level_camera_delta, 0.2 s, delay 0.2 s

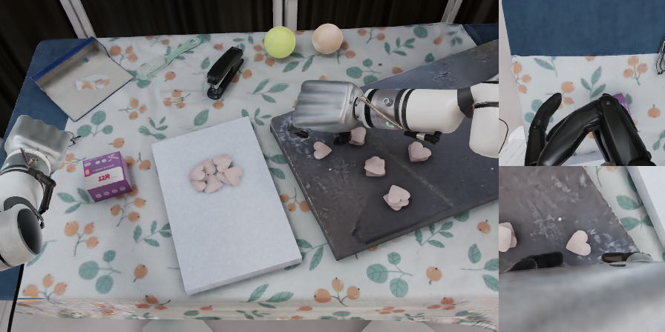R 75 679 451, -1 100 -3, -95 0 31, 44, tips -14 92 126, -24 130 141, -27 82 85, -45 82 84, -55 84 61. L -387 635 366, -12 99 -13, 6 13 99, 53, tips 31 87 125, 48 131 135, 39 81 78, 58 80 75, 65 81 53. Camera 740, -6 86 51, 100 7 0

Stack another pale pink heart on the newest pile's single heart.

R441489493502496501499t500500499i500499500m500500500r500500500l500500500 L500500500500500500502t500501499i500499500
